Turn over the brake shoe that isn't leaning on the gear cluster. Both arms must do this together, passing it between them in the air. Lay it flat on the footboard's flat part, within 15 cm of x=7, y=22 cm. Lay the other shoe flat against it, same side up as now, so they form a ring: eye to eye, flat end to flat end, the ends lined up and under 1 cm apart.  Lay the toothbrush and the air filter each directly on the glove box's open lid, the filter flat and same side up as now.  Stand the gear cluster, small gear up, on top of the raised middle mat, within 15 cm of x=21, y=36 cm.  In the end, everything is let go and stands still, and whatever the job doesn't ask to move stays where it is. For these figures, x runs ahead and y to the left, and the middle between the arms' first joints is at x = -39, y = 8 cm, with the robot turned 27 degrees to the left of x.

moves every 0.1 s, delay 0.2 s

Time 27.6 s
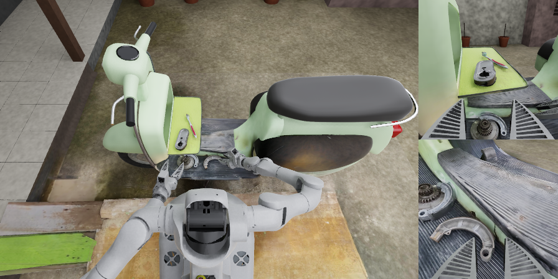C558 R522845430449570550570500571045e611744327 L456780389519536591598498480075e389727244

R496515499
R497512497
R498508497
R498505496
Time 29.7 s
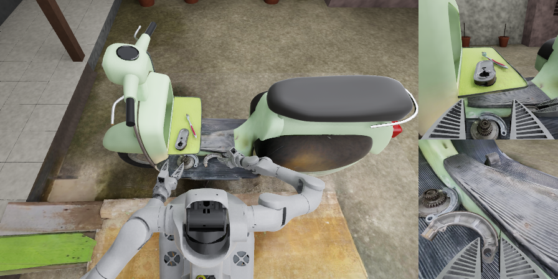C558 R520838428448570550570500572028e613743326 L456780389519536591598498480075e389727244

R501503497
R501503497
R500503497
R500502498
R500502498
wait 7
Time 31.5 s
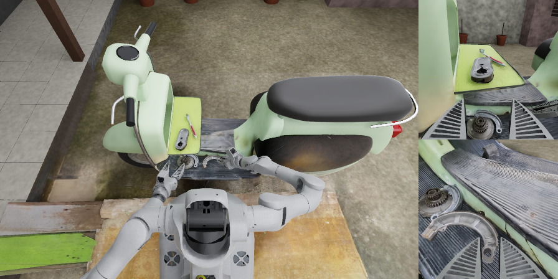C558 R519838424450574544576513564028e612742328 L458783389524538589597491477070e389728244

R488486495485510505490 L505510504497504493495
R489486496485510505490 L505511504496503493500
R489486495485511506490 L506510504496503493495
R489486495486511506490 L506511504497504493500
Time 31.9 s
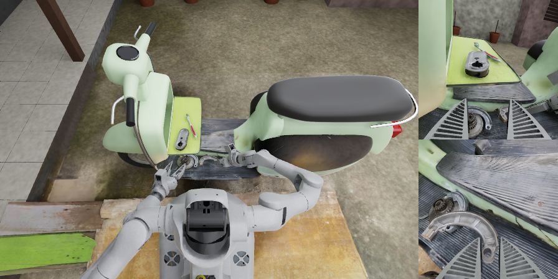C558 R514835419450580534582532546028e610742333 L460787390533539586594479473063e389729246

R489487495486510505490 L505511504497504493496
R489487495485510506490e490505510 L504510504496504493500e494503511
R488486496485511506490e490506508 L505510504496504493495
R488492489484511506490 L506512504497504493500
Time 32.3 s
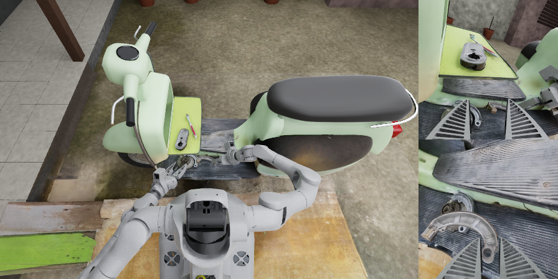C558 R510830417448582524585547524028e607742336 L463791391542539582590467470057e388732249

R488490489484510506490 L506512504497504493495
R489488493485511506490 L506511503496504493500
R489486495486511506490 L506511504496504492500
R490487497486512507490 L507511505497504492500
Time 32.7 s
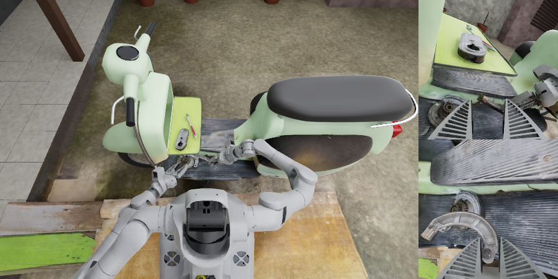C558 R505827410444582512583556498028e604744339 L465796392550538577584456467049e386734253

R492487498488512509490 L507510507499503492500
R495488498489513511490 L508508508501502491500
R498491496489514512490 L506505512502501490500
R499492495490514512490 L506504513503501490500
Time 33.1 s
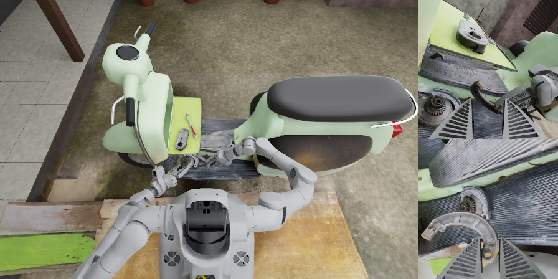C558 R501822407436576506573564474028e605744337 L469800394559533574576445464049e386739258

R499492494490514512490 L506504514503501490500
R499492494490514512490e509507476 L505504514503501490500
R500492494490514512490e508507475 L505504515503501490500
R498496489489513512490 L506504514503501490500
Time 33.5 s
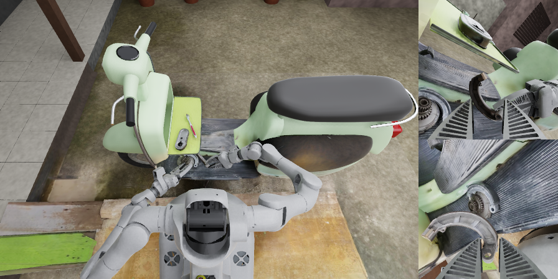C558 R500818405425565510554570452028e609745329 L472803397565522573566436461049e389746262

R499496490489513512490 L506503515503501490500
R499492493490514512490 L506503514503501489500
R500492493490514512490 L506503514503500489500
R498497488488513512490 L505504515503500490500
